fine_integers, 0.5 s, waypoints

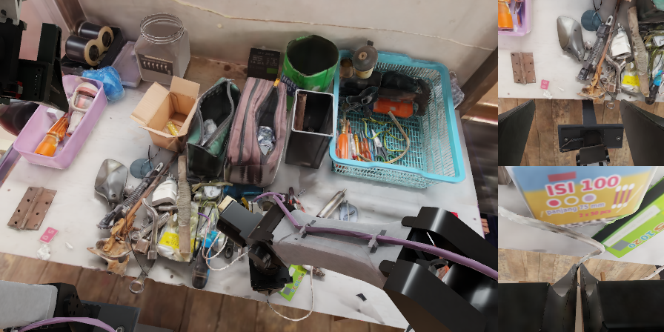R 111 -55 35, -3 -4 -100, 20 -98 4, 3. L 280 340 369, 48 -2 -87, -1 -100 1, 87. Camera 5 7 726, 50 1 -87, 11 -99 5
11070,-5508,3533,30867,3083,-484,259,28014,33989,36909,30277,-174,7828,8700

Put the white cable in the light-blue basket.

13808,-3879,25027,32872,3034,1587,0,28028,33990,36930,30273,-192,7847,8700
